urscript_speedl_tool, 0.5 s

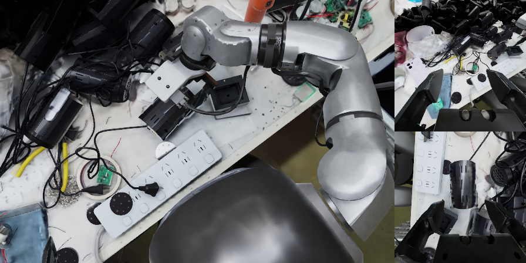R -35 660 188, -27 92 -28, -72 0 70, 76. L -257 530 -88, -14 57 81, 98 -1 18, 80. Camera 761, 0 99 16, 100 0 0

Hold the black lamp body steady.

speedl(in_tool([0.000, 0.000, 0.000, 0.00, 0.00, 0.00]), a=5) # right
rq_move(11) # right
speedl(in_tool([0.003, 0.003, 0.007, -0.03, 0.00, 0.01]), a=5) # left
rq_move(0) # left
